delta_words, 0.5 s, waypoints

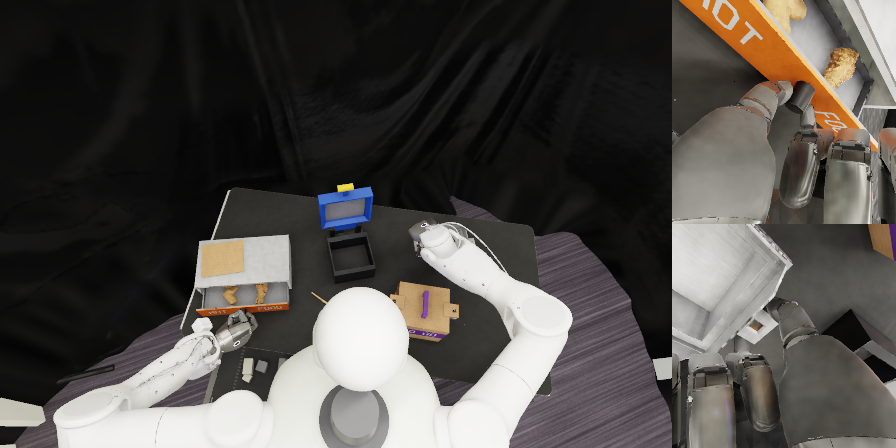R 279 1130 537, 16 99 1, 4 0 -100, 37, tips -44 -75 204, -42 -125 202, -23 -72 106, -6 -78 95, 15 -80 89. L -303 1191 320, -8 50 86, 100 0 9, 18, tips -42 85 196, -41 114 197, -18 76 104, 0 81 93, 21 83 87. Camera 1243, 0 88 48, 100 0 0

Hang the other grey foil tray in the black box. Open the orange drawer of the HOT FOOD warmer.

R left 142 up 26 away 4 tipaway 2 ccw 7 tipleft 5 close 37i500501500 L right 4 near 46 tipaway 0 open 19t499497501i499502501l500500500
